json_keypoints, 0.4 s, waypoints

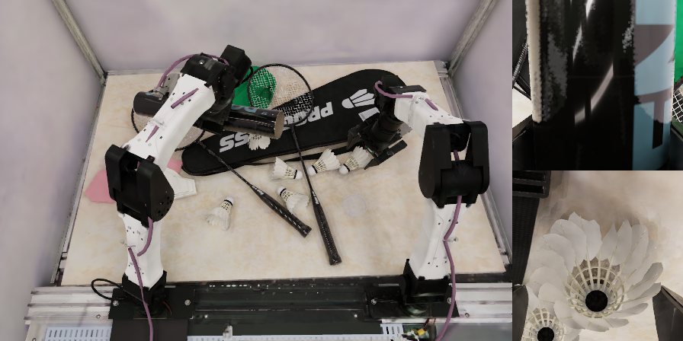R 387 -237 42, 8 9 -99, -82 -55 -12, 70. L 417 154 197, 40 38 -84, 91 -26 32, 63. Camera -158 20 953, 48 3 -88, 0 -100 -4
{"right": {"points": [377.0, -247.4, 161.3, 424.1, -211.9, 47.5, 350.2, -261.5, 36.8]}, "left": {"points": [368.8, 108.2, 296.7, 454.5, 142.8, 209.7, 379.0, 164.4, 183.4]}}

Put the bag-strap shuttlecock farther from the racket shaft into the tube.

{"right": {"points": [376.2, -249.8, 143.9, 422.5, -214.1, 30.0, 350.1, -264.3, 19.5]}, "left": {"points": [368.8, 108.2, 296.7, 436.0, 148.0, 203.1, 397.3, 159.0, 189.7]}}
